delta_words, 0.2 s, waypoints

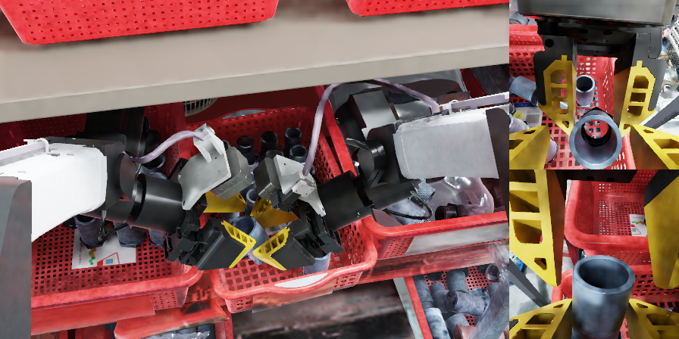R 7 609 436, -87 48 -14, -19 -5 98, 34. L -17 582 437, 84 53 15, 20 -4 -98, 54. Camera 738, 0 74 67, 100 0 0

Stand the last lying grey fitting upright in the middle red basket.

R right 0 close 15 L right 1 down 3 near 4 tipnear 1 close 1
